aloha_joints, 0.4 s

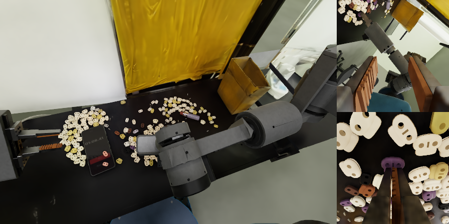R joints 4 92 -95 -121 -95 106, 383 -84 19, 21 -3 -98, 19 98 1, 0. L joints -15 18 -110 -162 50 -41, 402 157 194, 2 -97 -24, 61 -17 77, 27. Base. Head -16 60. Camera 228 -15 547, 47 -22 -86, -26 -96 10
[-0.270, 0.312, -1.925, -2.836, 0.873, -0.723, 0.40, 0.072, 1.607, -1.650, -2.109, -1.665, 1.854, 0.00, 0.000, 0.000, 0.000, -0.278, 1.048]

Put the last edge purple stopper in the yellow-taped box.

[-0.270, 0.312, -1.925, -2.836, 0.873, -0.723, 0.41, 0.073, 1.589, -1.685, -2.096, -1.675, 1.875, 0.00, 0.000, 0.000, 0.000, -0.277, 1.049]
